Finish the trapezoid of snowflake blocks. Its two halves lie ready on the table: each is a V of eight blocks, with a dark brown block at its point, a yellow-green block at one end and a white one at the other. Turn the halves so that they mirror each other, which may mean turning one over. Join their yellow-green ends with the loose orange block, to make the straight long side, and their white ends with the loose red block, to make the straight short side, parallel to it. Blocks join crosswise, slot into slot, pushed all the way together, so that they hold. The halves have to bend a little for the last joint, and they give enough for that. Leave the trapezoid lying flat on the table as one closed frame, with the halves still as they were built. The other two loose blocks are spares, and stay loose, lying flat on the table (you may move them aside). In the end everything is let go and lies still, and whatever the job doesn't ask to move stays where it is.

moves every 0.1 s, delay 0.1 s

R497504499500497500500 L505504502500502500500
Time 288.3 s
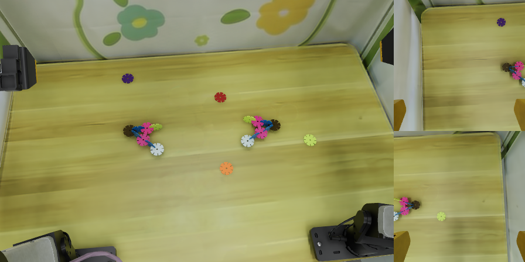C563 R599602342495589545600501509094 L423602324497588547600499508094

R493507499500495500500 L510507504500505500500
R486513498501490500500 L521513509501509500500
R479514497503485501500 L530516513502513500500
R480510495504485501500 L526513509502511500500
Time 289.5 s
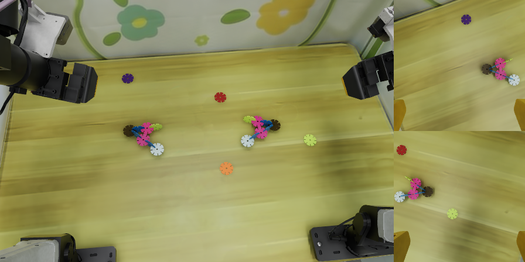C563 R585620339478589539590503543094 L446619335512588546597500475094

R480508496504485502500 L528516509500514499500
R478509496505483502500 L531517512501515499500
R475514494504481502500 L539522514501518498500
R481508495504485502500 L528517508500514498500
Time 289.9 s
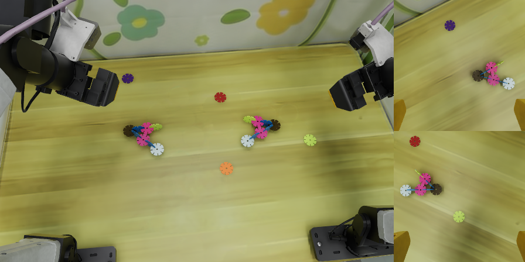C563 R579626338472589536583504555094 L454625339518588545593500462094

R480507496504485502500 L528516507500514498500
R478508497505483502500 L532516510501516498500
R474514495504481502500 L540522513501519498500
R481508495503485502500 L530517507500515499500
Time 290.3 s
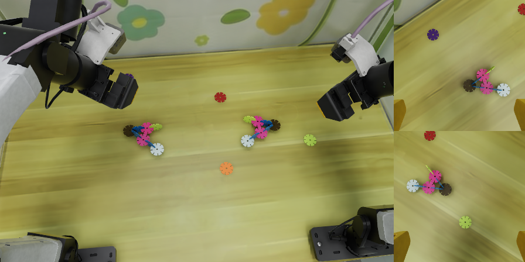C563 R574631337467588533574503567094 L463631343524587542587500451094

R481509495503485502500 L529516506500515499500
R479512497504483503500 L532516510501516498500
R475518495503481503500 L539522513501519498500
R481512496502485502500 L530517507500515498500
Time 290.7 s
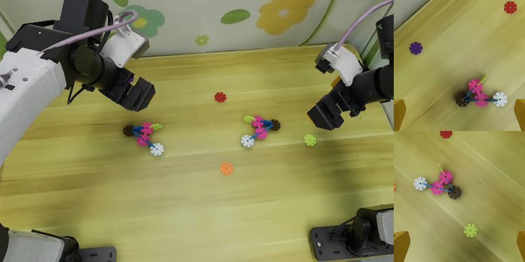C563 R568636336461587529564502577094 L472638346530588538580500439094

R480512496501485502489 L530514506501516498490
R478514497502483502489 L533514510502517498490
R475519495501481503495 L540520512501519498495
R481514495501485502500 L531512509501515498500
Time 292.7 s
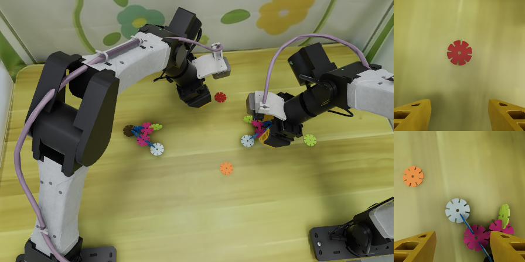C563 R543663331450586499501501600047 L513668362547588512527499404049

R488506496500490503500 L523501505502510496500
R488503498501492504500 L521498504502509496500
R488501499501493504500 L519497504502508496500
R488500500501493504500 L518497504502508496500
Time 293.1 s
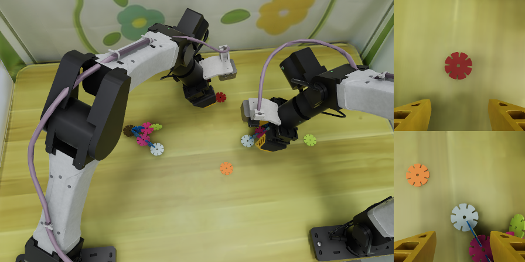C563 R541666329450586495494502600047 L516670363547588510522499402049

R489501500501493503500 L518498504501508496500
R488500501502493504500 L519499504501508496500
R488498503502494504500 L518498503501507496500
R490496503502496504500 L515496502501506496500
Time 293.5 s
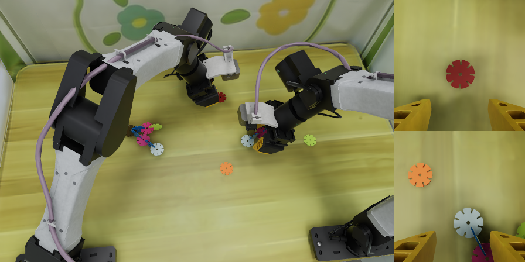C563 R540668328450586493490503599047 L518672364547588508518499402049

R491495504502497504500 L513494501501505496500
R491493504502497504500 L512493501502504495500
R492494503502497504500 L511494501501504496500
R492494503502497504500 L511494500501504496500
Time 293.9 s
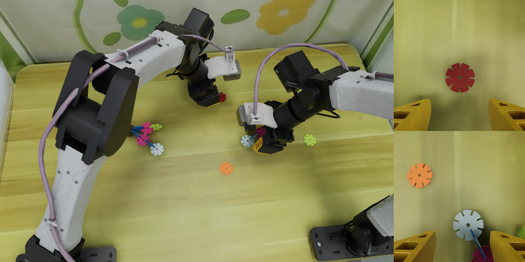C563 R540668328450586492489503599047 L519672364548587507517499401049

R493494504502498503500 L510495501501503496500
R494495504 L506497500501502497500
R496496504 L503499501
R498497503
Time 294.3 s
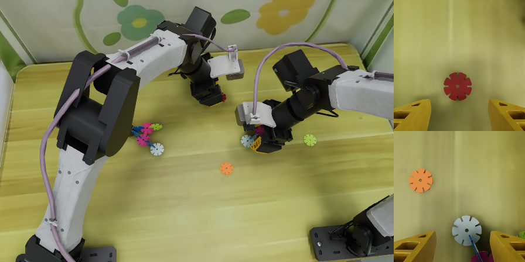C563 R538667329448585492487501599047 L521670364551586506514499401049

hold
hold
hold
hold
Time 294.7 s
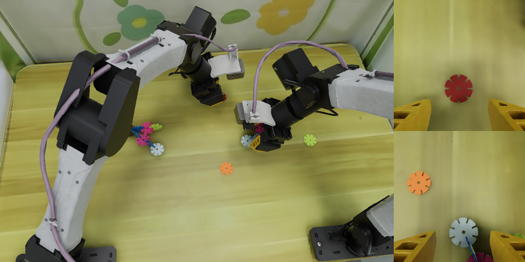C563 R538667329448585493487500599047 L521670364552585507514499401049

hold
R499506500 L503506500
R498511501499500500500 L507510501499501501500
R498516499 L508515500
R500517497 L508514500
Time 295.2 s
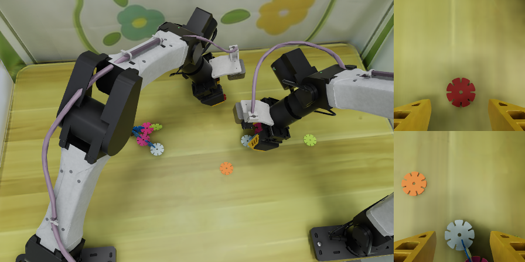C563 R537669331447585494487499599047 L523673365552585506513499401049

R501515495 L506511500
R503516492497500499500 L506506502
R504515490496500498500 L504504503
R505517488495500498500 L503504502
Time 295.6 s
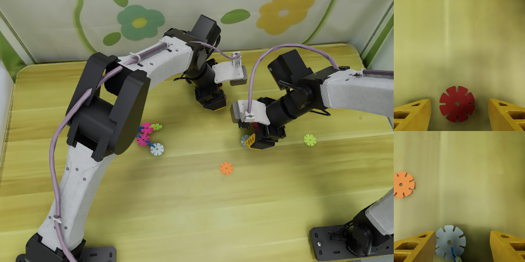C563 R536671333446584495487498599047 L524677365551586505512498401049

R505517488496500498500 L502504502
R505518488496500498500 L501505501
R506515487496500498500 L501504500
R506513487496500498500 L500503499
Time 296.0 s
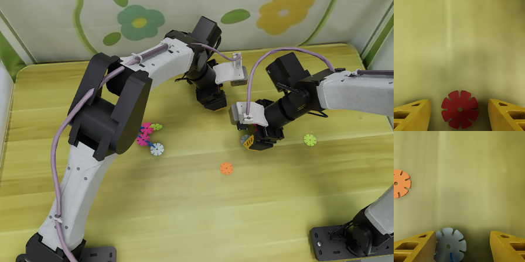C563 R535673333446584495487498599047 L525678365552585506512500401049

R507512487496500498500 L500503499
R506510488496500498500 L499503499
R506509489496500498500 L499502499
R506509489496500498500 L499502499
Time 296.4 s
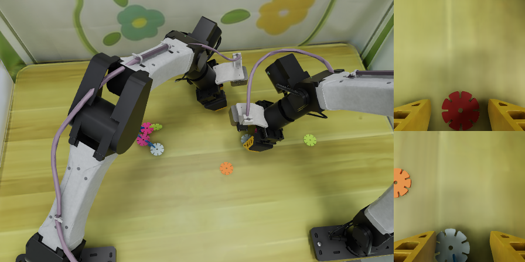C563 R536674332447584494486499599047 L525678365552585506512499401049

R505508490497500498500 L500502499
R504505494 L500502499
R502502497 L500502499
R500500499 L499502499
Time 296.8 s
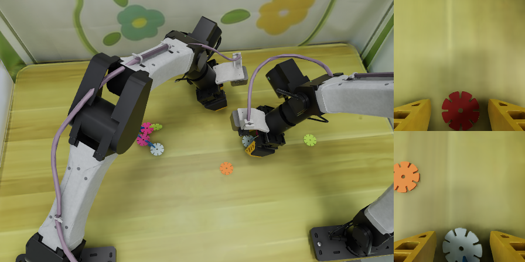C563 R537676330448585491486502599047 L525678365552585506512499401049

L499502499
L499502499
L499502499
L499502499
R500500501506500504500 L499502499500500500473
R500499501513501508500 L499502499500500500473
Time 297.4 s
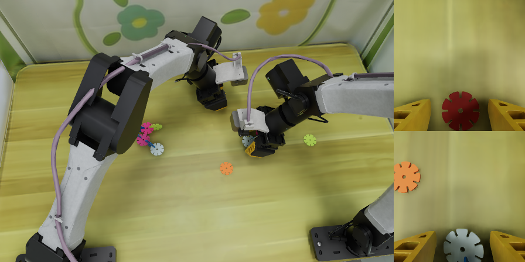C563 R537677330447584493486500599047 L525678366552585506513499401035

R500496500517500511500 L499502498500500500488
R501494500518500512500 L498502499500500500492
R502496500511501507491 L498502498499500500492
R504498498504501503491 L498502498499500500492
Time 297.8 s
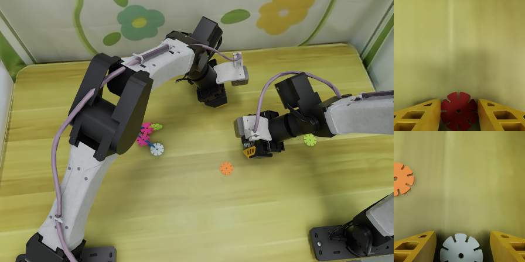C563 R536676329436576508487479597042 L526678366552585507513500401031

R504498500 L498502498
R503498502 L498502498
R503498502 L498502498
R503498502 L498502498
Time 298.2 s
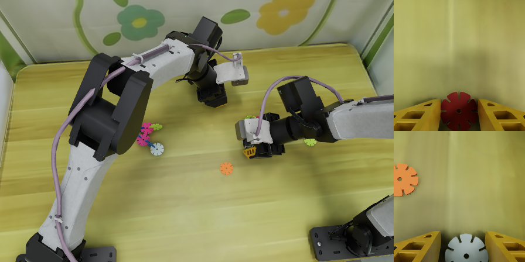C563 R536676329436576508487479597038 L526678366552585507513500401031

R503498502501501499484 L498502498
R502498503501501500484 L498502498
R501497504502501500492 L498502498
R501497504501501500492 L498502498
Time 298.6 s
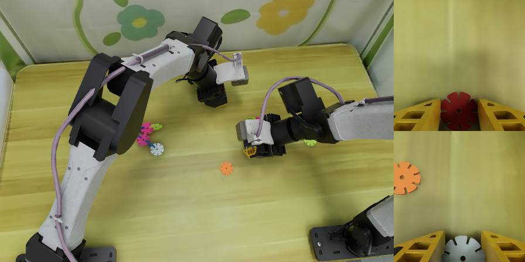C563 R536677329436576508487479597031 L526678366552585507513500401031

R500497503501500500492 L498502498
R499497503 L498502498
R498497502 L498502498
R498497502495500496490 L498500498
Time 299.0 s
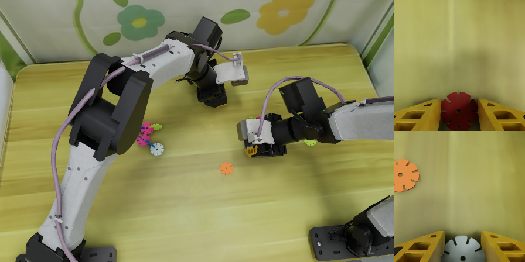C563 R537677329436577508488479597031 L526678366552585507513500401031

R499498502489500492490 L498497498
R497497506486500490490 L498494498
R494499509486499490490 L498492498
R494502507491499494490 L495479493503501500490
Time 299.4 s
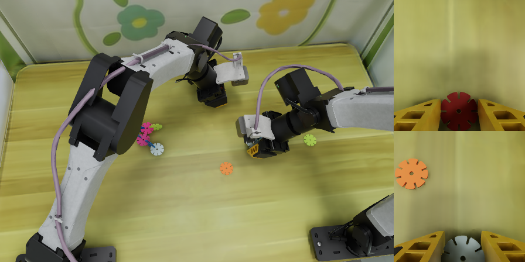C563 R538675328446584495487498599031 L526678366552585507513500401031

R494503507496499497490 L492467489507502500490
R495503504 L488457482513504500490
R495503503 L489447484519505498490
R495503502 L492442489521506497490
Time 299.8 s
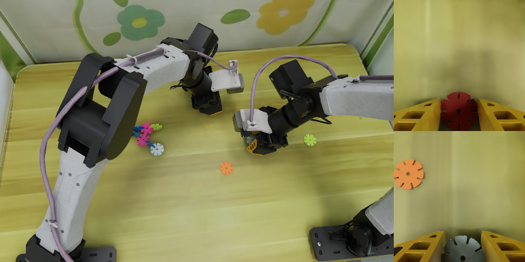C563 R538675329448585493487501599031 L521676357550586508511503401031

R495503502 L491440489523506496490
R496503501 L488445486524506497490
R497502500 L488453484521506498490
R497497500 L488453483523506498490
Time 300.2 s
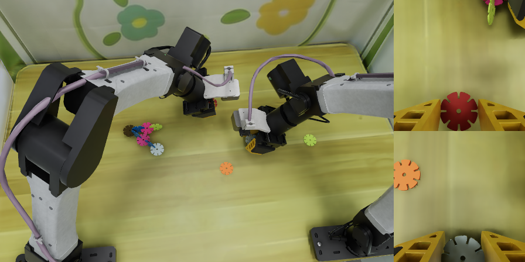C563 R537676329448585491487502599031 L516664350552582522506522403031

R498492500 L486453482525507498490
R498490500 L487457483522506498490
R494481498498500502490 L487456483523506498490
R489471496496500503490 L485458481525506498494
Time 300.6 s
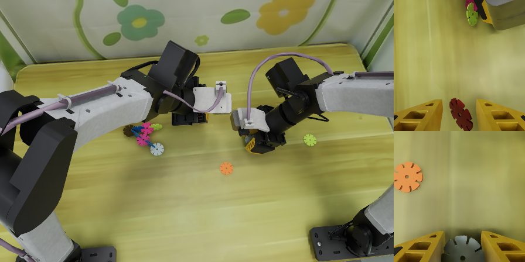C563 R537675329449586489486505599031 L512656343555576534501540409021

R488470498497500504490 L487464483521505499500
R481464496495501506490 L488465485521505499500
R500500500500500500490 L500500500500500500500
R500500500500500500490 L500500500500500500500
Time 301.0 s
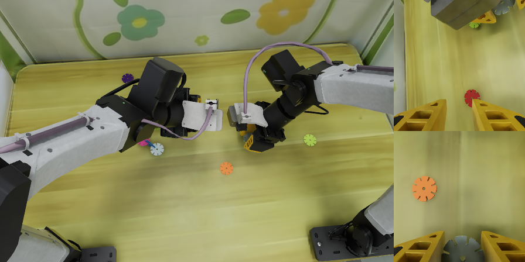C563 R534669328449585484485510598031 L507651336557570543498553415021

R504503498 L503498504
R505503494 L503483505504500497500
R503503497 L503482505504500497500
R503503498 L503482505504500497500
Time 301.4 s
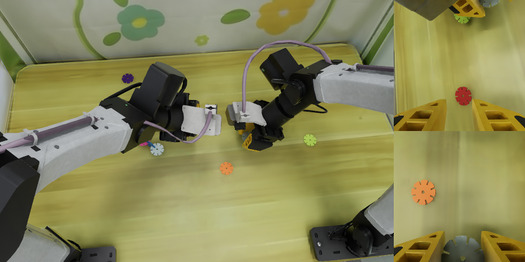C563 R534669328450585484485510598031 L507655336555573540497550413021

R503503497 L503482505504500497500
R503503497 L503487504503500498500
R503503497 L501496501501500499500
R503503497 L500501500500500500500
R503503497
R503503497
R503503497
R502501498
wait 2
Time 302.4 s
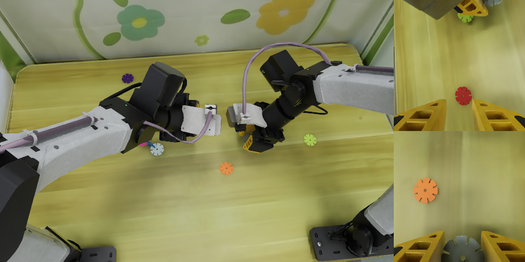C563 R535670327450585483485511598031 L507656336556573540497550413021

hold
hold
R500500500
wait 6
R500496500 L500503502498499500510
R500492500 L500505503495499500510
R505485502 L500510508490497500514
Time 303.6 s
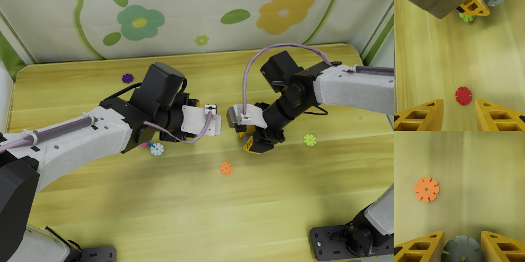C563 R535670326451585482485512598031 L507657336555574539497549413030

R509477505 L501511512486497500510
R514472510504500502490 L503508520483495497513
R515469514506499504490 L504505525482494496508
R507475516508498505490 L505500520487496495500
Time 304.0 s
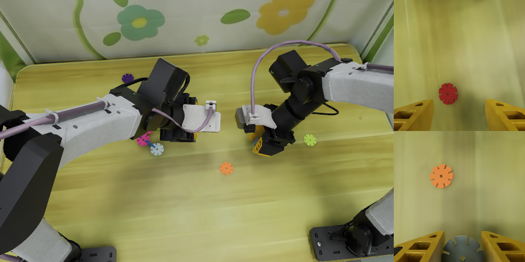C563 R542666324453586478488518598031 L506664338550582526499531405047

R503480515508498505490 L506501518488496495500
R502483512507497504490 L505501516487496495500
R503483511506498504490 L504503518487496495500
R499484511506498504490 L503499514491497495500
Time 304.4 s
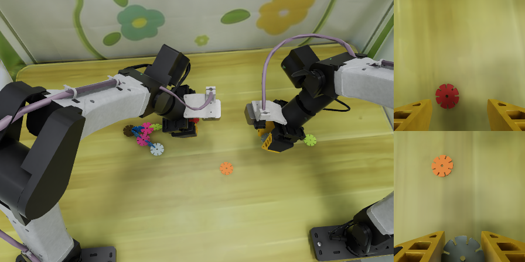C563 R546665325453586479486516598031 L506668342549585516504517401047

R495485511506499504490 L504497513493498495500
R494486511505499504490 L505496512493498496500
R494486511505499504490 L504498513492498496500
R494486511505499504490 L503499513492497496500
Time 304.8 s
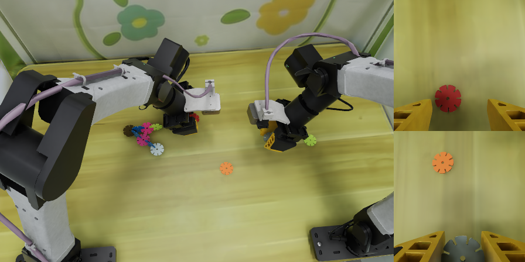C563 R546664325453586480486515598031 L506670343550586510506508401047

R493486510505499504490 L502497512494498496500
R494488508504500503490 L503497512495498496500
R496492504502500502490 L503497512495498496500
R498496502 L503496511496498497500
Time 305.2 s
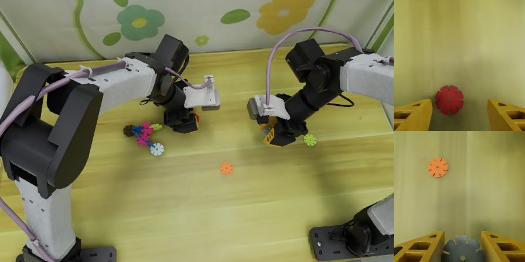C563 R545661328451585483485511598031 L507671345550586506507502400047

L502495509497498497500
L502493508499499497500
L502493508499499497500
L501494508499499497500
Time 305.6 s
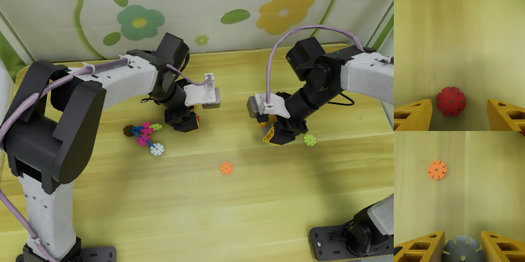C563 R545661328450585483485511598031 L507672345550587504508500400047

L502494508499499497500
L501495506
L501497502
hold
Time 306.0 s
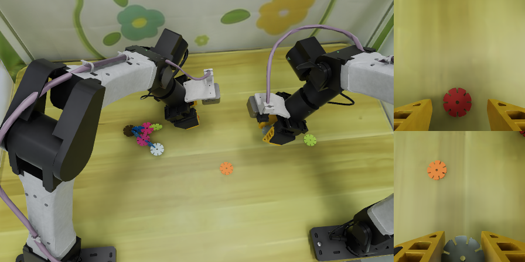C563 R545661328450585483485511598031 L507670347552585504509499400047

hold
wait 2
L499505501
L498510502
L498514502
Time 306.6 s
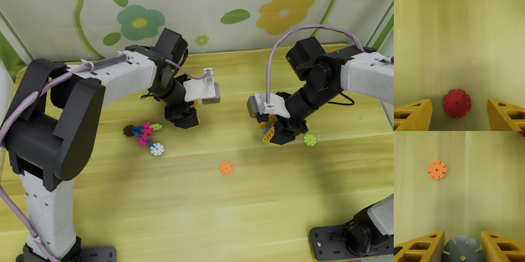C563 R545661328450585483485511598031 L507671347552585504509498400047

L499515501
L499514499
L498514497
L497515495
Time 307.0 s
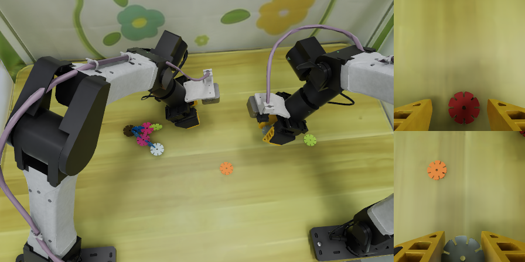C563 R545661328450585483485511598031 L507674349553585505510500400047

L496516494
L496517493
L495517491
L495514491
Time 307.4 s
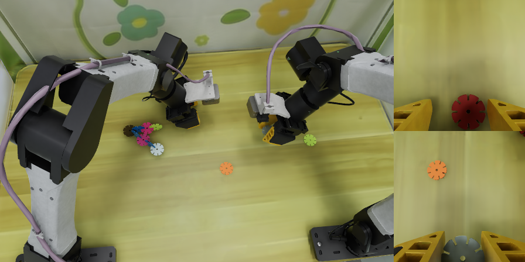C563 R545661328450585483485511598031 L507676350553585506510501400047

L496511491
L496509492
L496509492
L496509492
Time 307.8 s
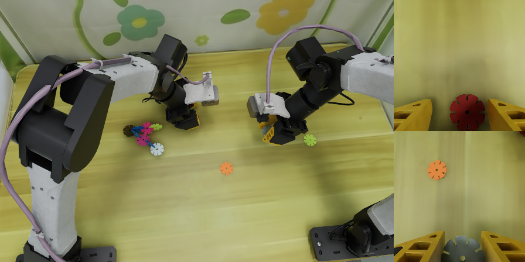C563 R545661328450585483485511598031 L507677349553585505510500400047

L497507494
L498504497
L499502499
L499501499
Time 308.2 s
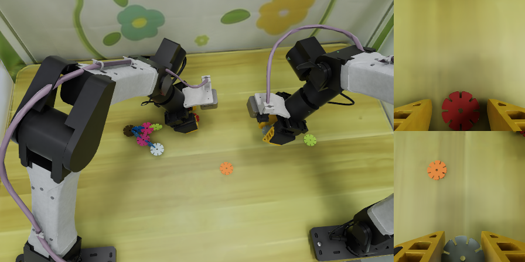C563 R545661328450585483485511598031 L507678348553585504510499400047

L499501499
L499501499
hold
hold
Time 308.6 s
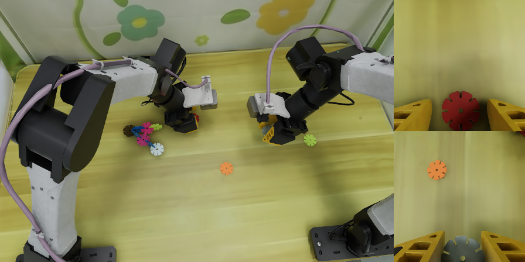C563 R545661328450585483485511598031 L506678348553585504509499400047

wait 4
L500501499500499501475
L500501499500499501475
L499501499499499501488
L499501498499499501492
